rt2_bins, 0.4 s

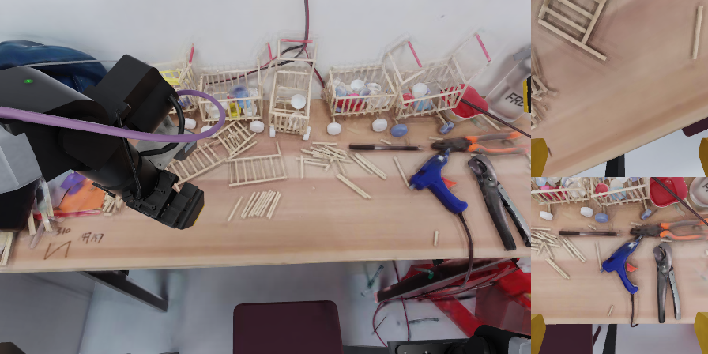R 276 -358 296, 46 0 -89, 0 -100 0, 93. L 252 149 110, 14 -9 -99, -47 -88 1, 92. Camera 53 5 544, 47 -4 -88, -4 -100 2

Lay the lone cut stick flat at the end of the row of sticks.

0 128 128 128 128 128 128 0 128 128 127 129 128 128 0
